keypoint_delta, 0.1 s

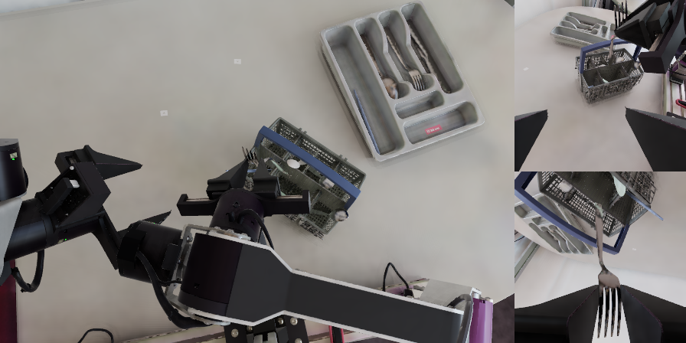R -4 453 128, 17 60 79, -97 26 1, 22. L -157 468 94, 59 70 40, 57 -1 -82, 87. Camera 761, 0 97 26, 100 0 0

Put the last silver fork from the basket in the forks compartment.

R519477501470517493512500495 L500500500500500500500500500
